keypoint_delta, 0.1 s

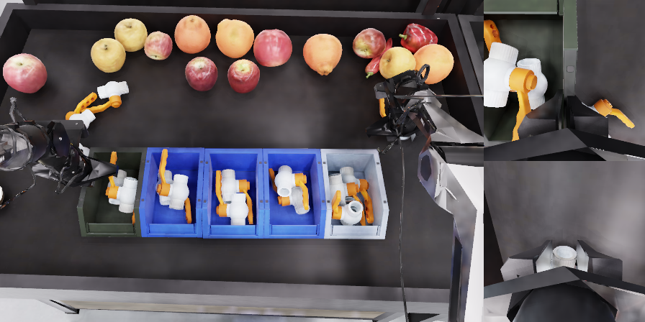R 381 822 511, 36 93 9, -93 36 -5, 31. L -308 775 373, 1 99 15, -100 1 0, 2. Camera 845, 1 88 48, 100 -1 0

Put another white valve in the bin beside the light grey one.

R505499502487503505520492508 L500499502503499506494500506
